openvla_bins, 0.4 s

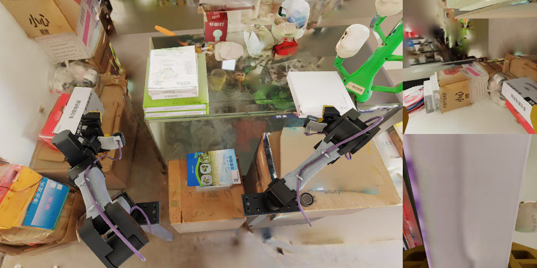R 514 -99 989, -5 -83 56, 1 -56 -83, 35. L -355 -29 846, 7 -65 76, 2 76 65, 93. Camera 896, -2 -47 -88

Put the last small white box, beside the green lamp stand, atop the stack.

128 128 128 129 128 128 0 128 128 128 128 128 128 255
